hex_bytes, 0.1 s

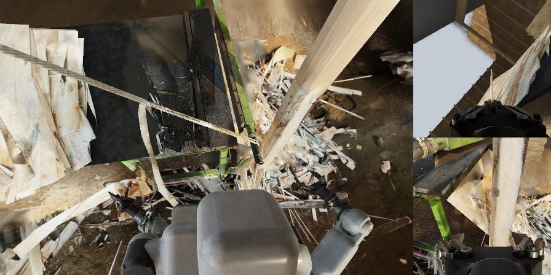R 464 1094 283, -33 58 75, 91 -1 41, 89. L -474 1114 203, -81 -13 56, 26 78 57, 2. Camera 2064, 0 91 41, 100 1 0

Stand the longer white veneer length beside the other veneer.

8008008008008008000007E784185D7FA75472DFFF
